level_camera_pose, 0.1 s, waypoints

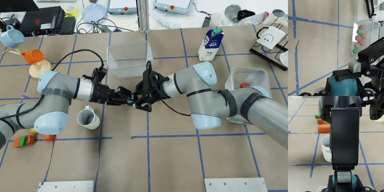R -83 585 248, -82 57 -2, -2 -1 100, 35. L -77 585 245, 82 57 1, 57 -82 2, 39. Camera 795, -5 91 41, 100 5 0
R479646312418557498498499600035 L481646311582557501557418502039

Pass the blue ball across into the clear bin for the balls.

R479646312418557498498500600000 L480645311582557501557418502058
